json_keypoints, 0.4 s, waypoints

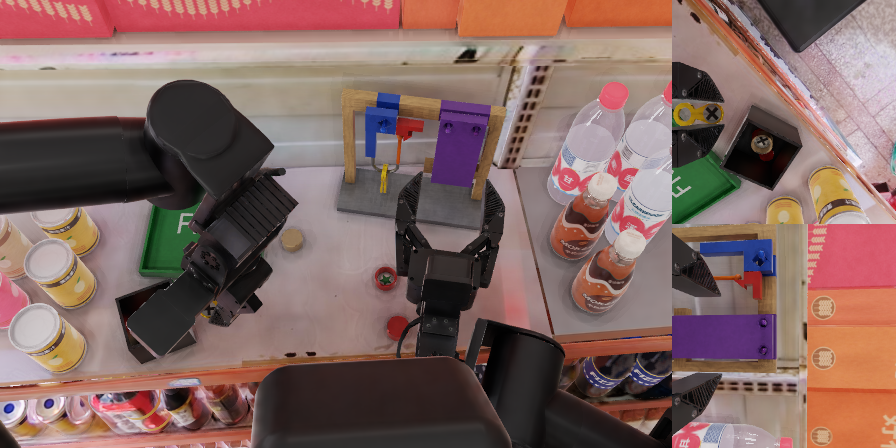R 455 -113 146, 99 -16 0, -16 -99 0, 76. L 316 189 79, 7 33 -94, 59 75 30, 21. Camera 1 -2 852, 49 4 -87, 2 -100 -4
{"right": {"points": [336.1, -94.2, 146.0, 462.2, -66.1, 145.7, 446.9, -160.6, 145.7]}, "left": {"points": [307.5, 149.3, 192.4, 327.6, 204.3, 85.6, 303.5, 173.6, 73.1]}}

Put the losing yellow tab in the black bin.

{"right": {"points": [336.6, -94.6, 146.2, 462.8, -66.3, 146.0, 447.2, -161.5, 145.9]}, "left": {"points": [293.5, 222.0, 204.8, 322.4, 283.8, 105.1, 302.0, 268.8, 93.7]}}
